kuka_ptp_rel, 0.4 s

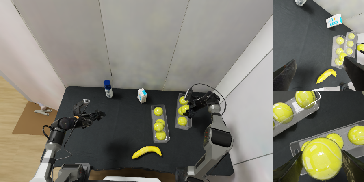R joints -14 106 -82 20 66 -85, 388 -332 144, 15 30 -94, 90 -44 0, 64. L joints 2 58 -45 -37 53 -3, 256 211 258, 51 -47 -73, 17 -77 61, 92. Camera -91 0 1060, 55 0 -83, 4 -100 2

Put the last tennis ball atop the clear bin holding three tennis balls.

R: PTP_REL {A1 -0.95, A2 1.80, A3 -1.11, A4 -0.63, A5 0.35, A6 -1.37}
R: GRIP(49.1)
L: PTP_REL {A1 -0.21, A2 -0.44, A3 -0.16, A4 1.25, A5 -0.22, A6 -0.28}
L: GRIP(92.2)
